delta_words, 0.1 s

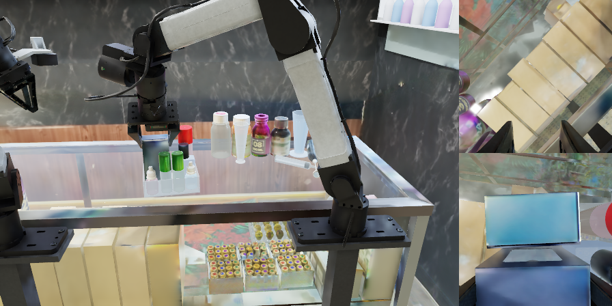R -167 295 771, -9 91 41, 98 1 19, 61. L -428 206 758, 24 93 28, 74 1 -67, 33. Camera 409, 0 39 92, 100 0 0

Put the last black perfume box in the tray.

R down 13 away 2 tipright 2 close 2 L right 0 tipaway 0 close 1
